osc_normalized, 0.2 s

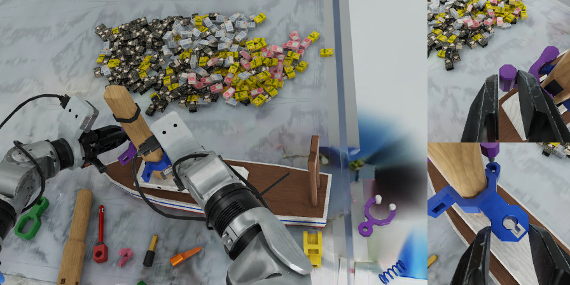R 365 39 103, 54 46 -71, 64 -76 0, 30. L 407 154 134, 69 -53 -49, -62 -79 -1, 14. Camera 0 -198 717, 53 25 -81, 14 -97 -21

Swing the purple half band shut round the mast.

[0.000, 0.006, -0.005, 0.000, 0.000, 0.000, 1.00, 0.000, 0.000, 0.000, 0.000, 0.000, 0.000, 1.00]
